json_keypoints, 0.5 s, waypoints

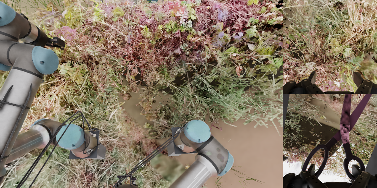R -179 69 477, 98 -9 16, 13 95 -27, 88. L 378 378 1091, 47 2 -88, -2 100 2, 88. Camera -190 -21 1624, 49 -3 -87, -5 -100 1
{"right": {"points": [-297.1, 79.4, 457.5, -186.1, 17.4, 491.1, -172.2, 120.2, 462.2]}, "left": {"points": [321.9, 375.4, 1197.5, 376.7, 431.9, 1092.2, 378.7, 324.4, 1090.4]}}

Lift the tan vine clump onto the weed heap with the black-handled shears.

{"right": {"points": [-298.0, 79.6, 439.7, -187.0, 17.7, 473.4, -173.0, 120.1, 444.5]}}
